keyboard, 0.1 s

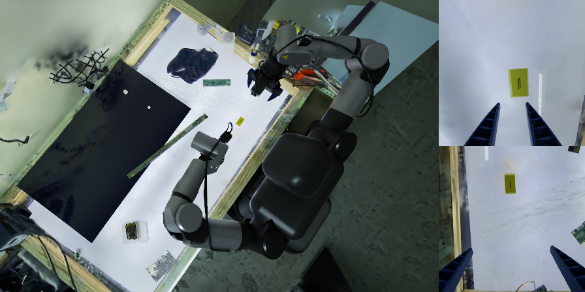R 178 983 371, -17 95 -24, -81 0 59, 100. L -33 1077 96, -1 100 1, 77 1 -64, 33. Camera 1114, 0 99 13, 100 0 0

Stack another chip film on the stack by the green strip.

L> a13 r1 s9 e2 x1
